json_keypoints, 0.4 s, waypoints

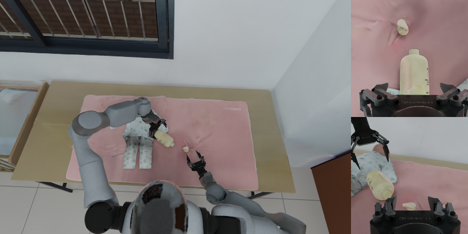R 388 -122 119, 85 40 -34, 43 -90 0, 62. L 513 78 108, -11 -35 -93, -83 55 -11, 101. Camera -15 -28 1333, 47 2 -88, 6 -100 2
{"right": {"points": [286.4, -170.8, 159.8, 370.9, -85.2, 119.3, 406.0, -159.6, 119.1]}, "left": {"points": [526.6, 119.8, 219.7, 463.1, 110.8, 101.7, 562.9, 44.3, 114.8]}}

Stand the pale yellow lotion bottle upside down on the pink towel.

{"right": {"points": [286.3, -170.7, 159.9, 370.7, -84.7, 119.4, 406.2, -160.1, 119.1]}, "left": {"points": [514.2, 92.4, 148.3, 451.2, 86.2, 29.6, 552.2, 19.5, 41.8]}}
